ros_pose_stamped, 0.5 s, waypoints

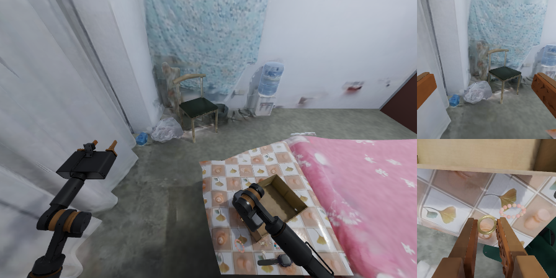R 447 -165 141, -1 -1 -100, -86 -51 1, 13. L 630 420 462, 100 -1 1, -1 -100 0, 72. Base. Camera 228 -1 875, 72 0 -69, 0 -100 0
right_pose: {position: {x: 0.4475, y: -0.1647, z: 0.1406}, orientation: {x: 0.868, y: -0.496, z: -0.005, w: 0.006}}
right_gripper: {position: 0.0133}
left_pose: {position: {x: 0.6296, y: 0.4197, z: 0.4624}, orientation: {x: 0.703, y: -0.002, z: 0.711, w: 0.003}}
left_gripper: {position: 0.0720}
base: {forward: 0.0000, left: 0.0000, turn_left: 0.000}

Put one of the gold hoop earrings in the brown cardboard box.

right_pose: {position: {x: 0.5077, y: -0.2568, z: 0.0892}, orientation: {x: 0.865, y: -0.502, z: 0.001, w: 0.000}}
right_gripper: {position: 0.0109}
left_pose: {position: {x: 0.6297, y: 0.4196, z: 0.4624}, orientation: {x: 0.703, y: -0.002, z: 0.711, w: 0.002}}
